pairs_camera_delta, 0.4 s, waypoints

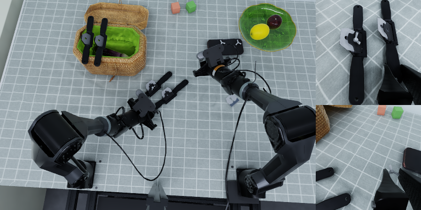R 184 -177 902, -24 -49 84, 92 -38 4, 22. L -22 17 900, 52 -22 82, 66 72 -23, 24. Camera 878, 0 -30 -95

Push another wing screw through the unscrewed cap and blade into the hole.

R: position x=-98 y=+104 z=-25 rotation rx=-22.9 ry=+7.5 rz=-14.7 grip=-6 | L: position x=+0 y=+0 z=+0 rotation rx=+0.1 ry=+0.0 rz=+0.1 grip=-23
